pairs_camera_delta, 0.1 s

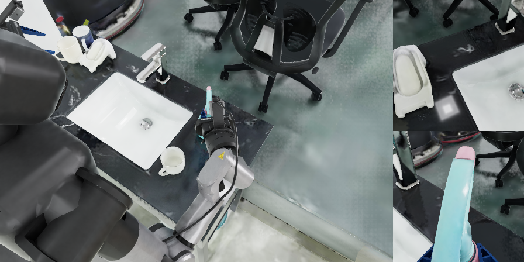R 42 -67 938, -18 -60 78, 98 -17 10, 31. L -512 -298 940, 68 -6 73, 55 71 -45, 101. Camera 900, -1 -52 -85

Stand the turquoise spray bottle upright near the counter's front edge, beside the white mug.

R: position x=+1 y=-11 z=-17 rotation rx=+0.1 ry=+0.3 rz=-0.2 grip=-31
